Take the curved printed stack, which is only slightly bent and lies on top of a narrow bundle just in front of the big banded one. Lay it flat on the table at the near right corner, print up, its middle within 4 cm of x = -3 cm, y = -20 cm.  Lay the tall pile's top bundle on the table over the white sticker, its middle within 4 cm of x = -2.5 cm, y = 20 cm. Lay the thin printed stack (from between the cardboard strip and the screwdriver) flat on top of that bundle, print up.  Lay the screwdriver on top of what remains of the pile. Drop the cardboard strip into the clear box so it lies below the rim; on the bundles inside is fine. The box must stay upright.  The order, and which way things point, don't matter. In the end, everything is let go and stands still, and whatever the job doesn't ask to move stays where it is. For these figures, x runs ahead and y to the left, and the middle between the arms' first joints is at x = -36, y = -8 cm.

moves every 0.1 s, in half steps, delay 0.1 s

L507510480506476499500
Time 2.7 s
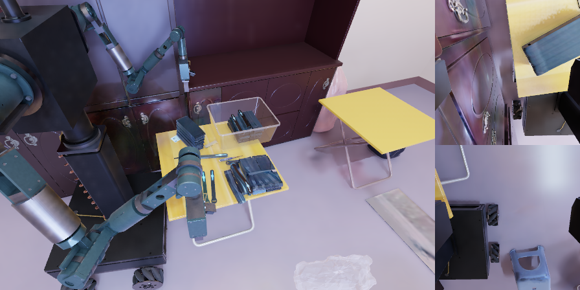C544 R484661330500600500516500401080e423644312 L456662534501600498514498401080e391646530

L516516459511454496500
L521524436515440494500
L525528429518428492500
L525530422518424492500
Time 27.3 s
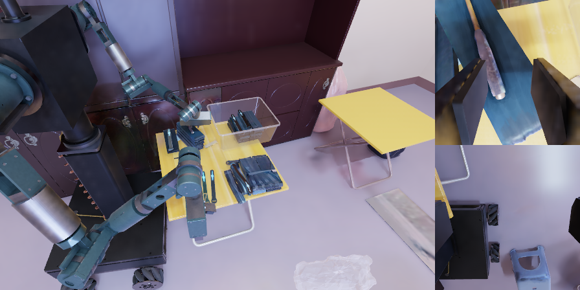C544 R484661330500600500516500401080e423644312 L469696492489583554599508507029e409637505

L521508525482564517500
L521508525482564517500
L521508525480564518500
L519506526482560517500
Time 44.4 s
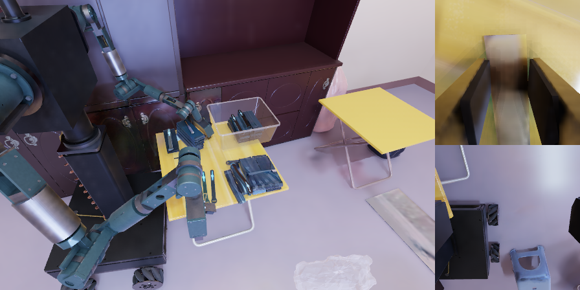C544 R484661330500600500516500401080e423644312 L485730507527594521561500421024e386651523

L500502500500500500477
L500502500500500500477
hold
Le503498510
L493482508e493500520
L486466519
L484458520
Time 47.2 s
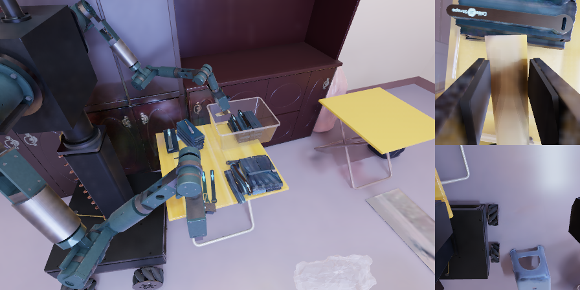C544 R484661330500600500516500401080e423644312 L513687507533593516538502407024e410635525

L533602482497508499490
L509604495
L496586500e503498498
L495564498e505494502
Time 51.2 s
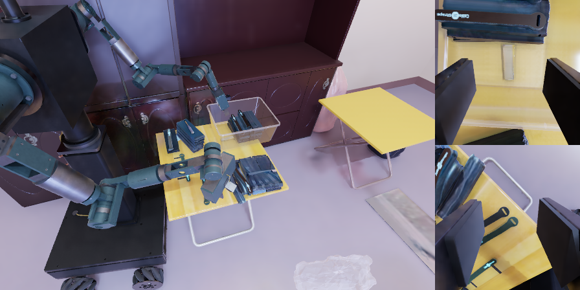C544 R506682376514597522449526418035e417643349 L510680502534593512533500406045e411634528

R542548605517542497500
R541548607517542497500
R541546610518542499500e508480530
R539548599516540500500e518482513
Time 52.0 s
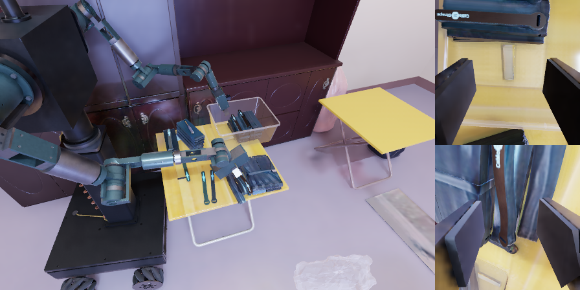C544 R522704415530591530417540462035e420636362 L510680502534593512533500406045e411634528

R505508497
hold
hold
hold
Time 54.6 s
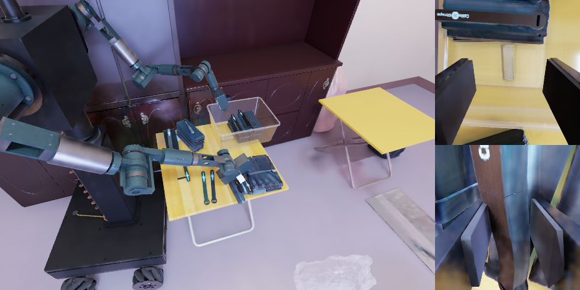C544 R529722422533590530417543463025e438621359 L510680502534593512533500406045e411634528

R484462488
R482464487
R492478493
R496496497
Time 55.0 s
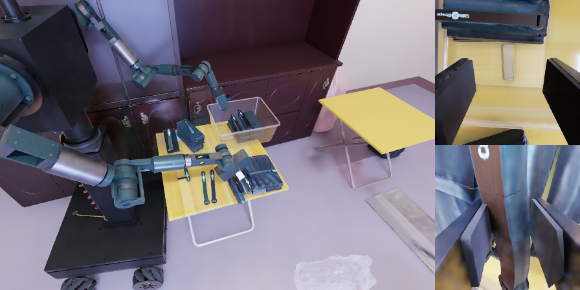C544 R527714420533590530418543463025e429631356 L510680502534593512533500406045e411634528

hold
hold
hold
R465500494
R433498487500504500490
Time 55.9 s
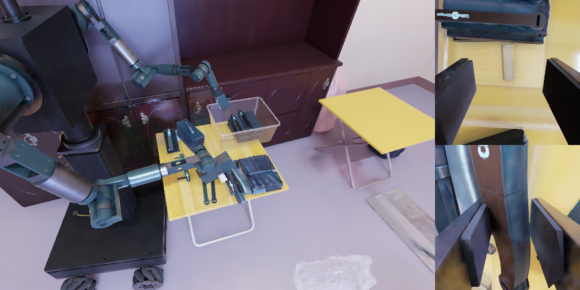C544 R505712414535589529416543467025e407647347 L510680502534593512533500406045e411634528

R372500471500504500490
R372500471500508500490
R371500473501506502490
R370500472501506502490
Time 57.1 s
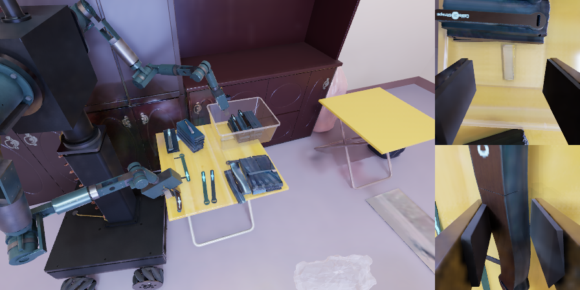C544 R452724401538589525414544475025e359655327 L510680502534593512533500406045e411634528

R496512500
R498508501
R498504501
hold
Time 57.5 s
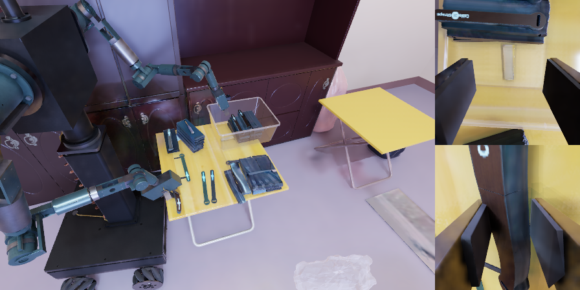C544 R451727401537589525414543475025e359655327 L510680502534593512533500406045e411634528

hold
hold
R498500501501500502515
R500500500501500502515
R500500500500500500509
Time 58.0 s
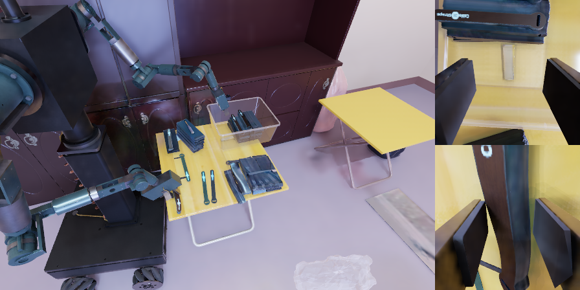C544 R451727401537589526413543475035e359655326 L510680502534593512533500406045e411634528

hold
hold
hold
R493478495
R483456489
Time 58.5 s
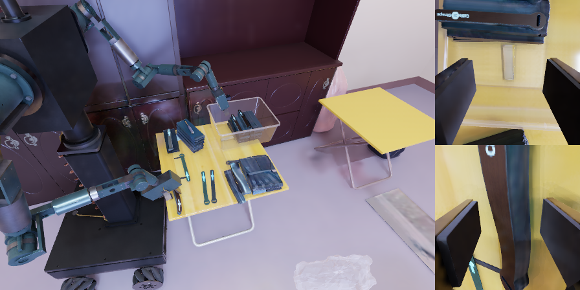C544 R450725401537589525413543475040e358654326 L510680502534593512533500406045e411634528

R475434484
R470420480
R473424481
R475436484
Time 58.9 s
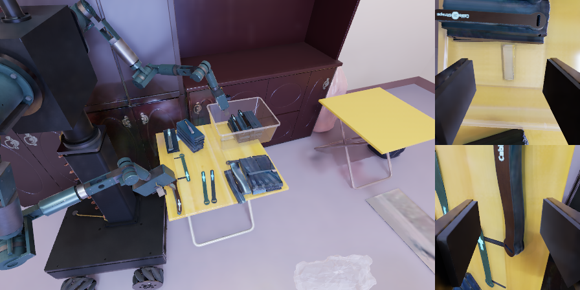C544 R445712397537589525413543475040e354653323 L510680502534593512533500406045e411634528

R486468492
R497492499
hold
hold
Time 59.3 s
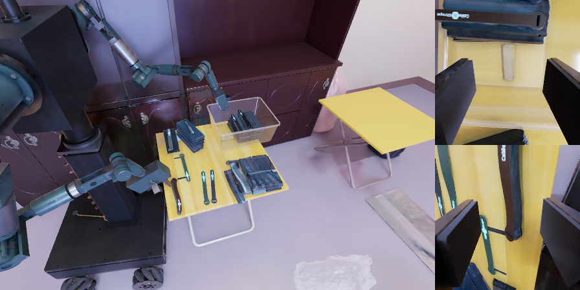C544 R443706396537589526413543475040e351653322 L510680502534593512533500406045e411634528

hold
hold
hold
hold
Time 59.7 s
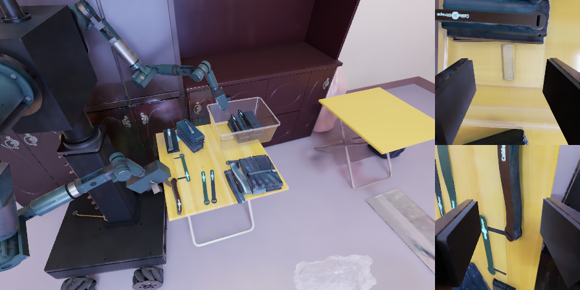C544 R443706396537589526413543475040e351653322 L510680502534593512533500406045e411634528

hold
hold
hold
hold
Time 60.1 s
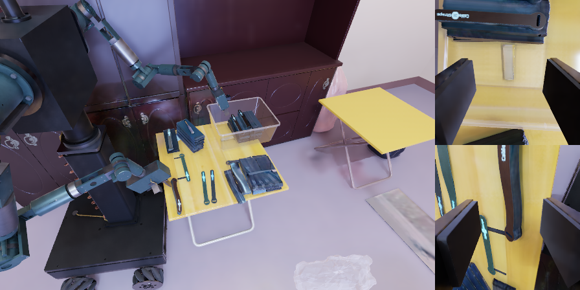C544 R443706396537589526413543475040e351653322 L510680502534593512533500406045e411634528

hold
hold
hold
hold
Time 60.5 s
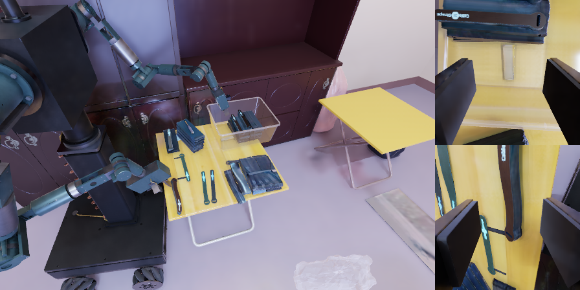C544 R443706396537589526413543475040e351653322 L510680502534593512533500406045e411634528

done
